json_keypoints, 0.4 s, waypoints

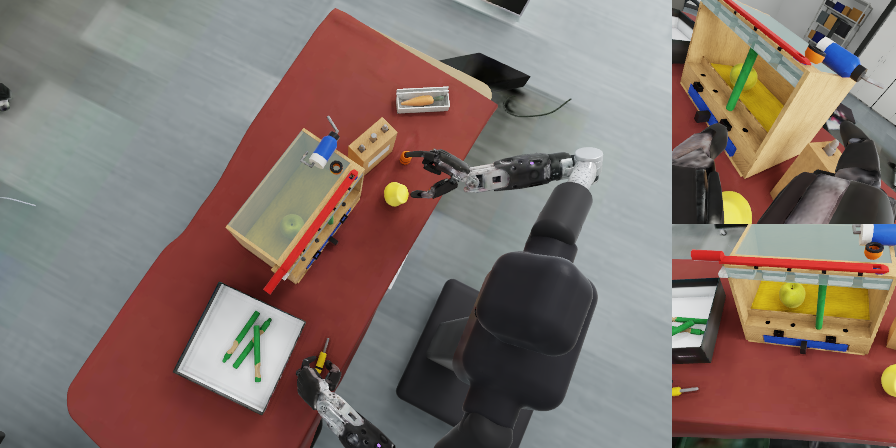R 329 -264 205, 86 49 -17, 51 -73 46, 84, tips 20 -15 139, 25 93 144, 4 36 87, -12 31 84, -31 30 83. L 345 242 26, 12 -66 -74, 99 15 3, 27, tips 14 20 140, 13 70 146, 15 37 84, 30 31 80, 47 27 75. Camera 324 192 1409, 10 -21 -97, -91 -42 0
{"right": {"points": [226.2, -322.1, 226.3, 302.5, -225.8, 181.4, 355.3, -301.6, 229.5], "thumb": [20.0, -14.9, 139.1], "index": [25.1, 92.8, 144.2], "middle": [4.2, 36.0, 87.4], "ring": [-12.2, 30.9, 84.3], "little": [-30.7, 30.2, 82.5]}, "left": {"points": [330.3, 320.4, 115.6, 368.0, 245.1, 27.1, 322.1, 238.1, 25.6], "thumb": [13.8, 19.7, 140.0], "index": [12.7, 69.7, 145.8], "middle": [14.5, 37.0, 84.0], "ring": [29.7, 30.7, 79.9], "little": [46.6, 26.9, 74.9]}}

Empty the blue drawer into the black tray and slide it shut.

{"right": {"points": [226.1, -322.1, 226.3, 301.4, -224.4, 180.5, 356.2, -302.8, 230.4], "thumb": [19.9, -13.3, 139.5], "index": [24.9, 91.9, 144.5]}, "left": {"points": [333.5, 271.8, 156.5, 379.6, 205.5, 63.8, 327.3, 208.9, 51.0], "thumb": [13.8, 19.8, 140.0], "index": [12.7, 68.8, 145.7]}}
